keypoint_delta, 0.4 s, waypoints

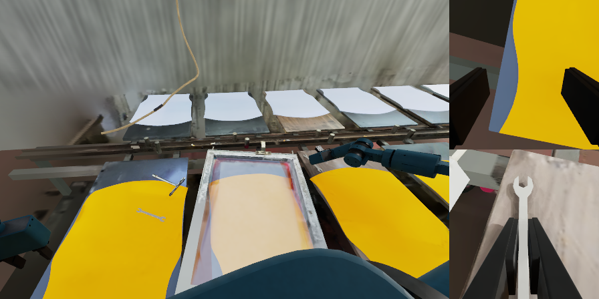R 451 674 731, -20 79 58, 94 -1 33, 7. L -542 592 227, 0 100 0, 93 0 36, 58. Base. Head -20 40. Camera 698, 0 64 77, 100 0 0

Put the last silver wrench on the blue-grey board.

R500464500507500504494500499 L500500500504500501495500498 B500500500
